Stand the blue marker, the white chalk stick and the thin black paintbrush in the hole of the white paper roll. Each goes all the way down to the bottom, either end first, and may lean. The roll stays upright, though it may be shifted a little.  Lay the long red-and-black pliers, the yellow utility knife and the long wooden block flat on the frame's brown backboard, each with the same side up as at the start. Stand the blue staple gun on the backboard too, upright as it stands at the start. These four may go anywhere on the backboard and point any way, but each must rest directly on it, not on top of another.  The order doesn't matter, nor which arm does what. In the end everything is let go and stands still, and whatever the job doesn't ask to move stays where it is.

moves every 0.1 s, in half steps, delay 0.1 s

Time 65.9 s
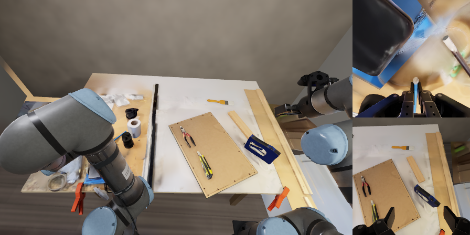C548 R611620361503588547600499496087 L404723392528590533424500565009

L498454502496496501492
L498450502496496501492
L498448502496496501492
L498452502496496501492
L498452502486486500492
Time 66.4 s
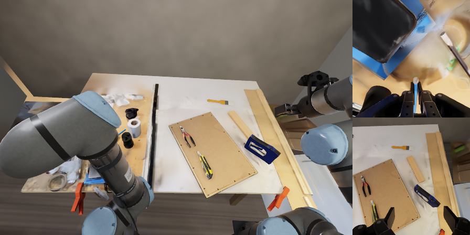C548 R611620361503588547600499496087 L404717392528591531423502563009

L498452500474476500492
L498450500464468498492
L498448500458462499492
L498446500454460499492
L498446498451458500492
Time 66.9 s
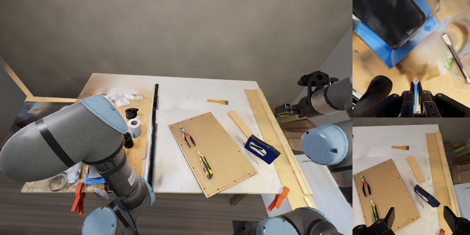C548 R611620361503588547600499496087 L404710392526594521416511552009

L498446498451456500492
L498446498451456500492
L498446498449456500492
L498448498450456498492
L498448498450456498492
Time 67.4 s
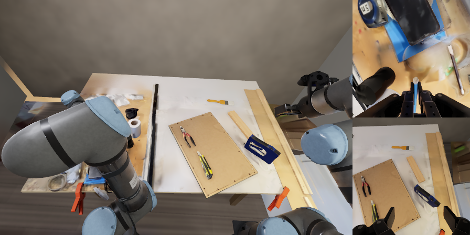C548 R611620361503588547600499496087 L404703392523597502406522528009

L500448498450458498492
L500446498449458500492
L500446498449458500492
L500446498449456500492
L500446498451456500492
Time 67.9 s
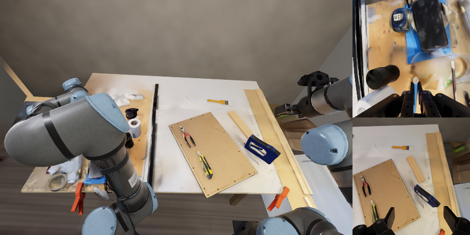C548 R611620361503588547600499496087 L404695391526595482404527499009

L500446498452456499492
L500446498452456499492
L500446498450458498492
L500446498450458498492
L500446500450458498492
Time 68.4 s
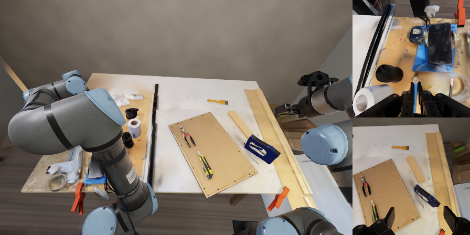C548 R611620361503588547600499496087 L404688391533587465407524471009

L500446500450458498492
L500460500462468500492
L500472500474478500492
L500484500486486500492
L500490502494492501492
